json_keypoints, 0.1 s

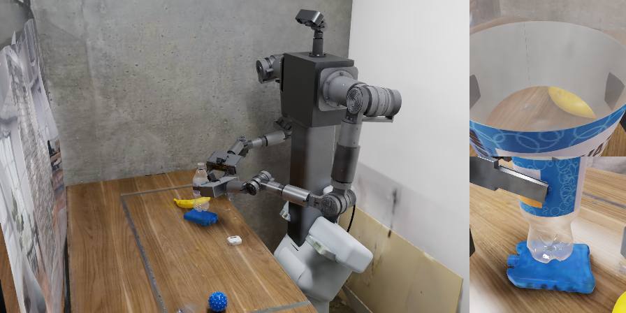R 393 -170 162, 71 64 -30, 67 -74 0, 80. L 469 -98 162, 42 -87 -26, -90 -44 0, 67. Camera 996 1732 989, -33 -88 -34, -94 35 0
{"right": {"points": [307.9, -246.4, 197.9, 359.5, -132.6, 162.0, 426.3, -206.8, 161.9]}, "left": {"points": [418.2, 6.1, 192.9, 429.6, -117.2, 162.1, 507.8, -79.3, 161.8]}}

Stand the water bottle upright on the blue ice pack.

{"right": {"points": [307.6, -247.7, 195.8, 359.6, -134.2, 159.5, 426.2, -208.8, 159.2]}, "left": {"points": [418.8, 4.9, 182.8, 432.7, -117.1, 151.7, 505.8, -81.6, 151.4]}}
